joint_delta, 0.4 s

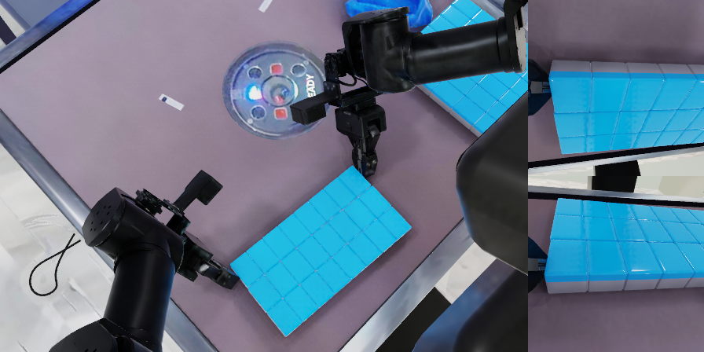R joints -36 -29 72 -61 -6 31 85, 277 -182 20, -66 34 -67, 71 -3 -71, 0. L joints -41 22 -78 -53 6 29 -87, 293 143 20, -68 -28 -67, -71 3 71, 0. Camera 138 199 972, 25 -23 -94, -67 -74 0

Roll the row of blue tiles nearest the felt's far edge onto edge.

R499494488449494516495500 L482513480441544521524500
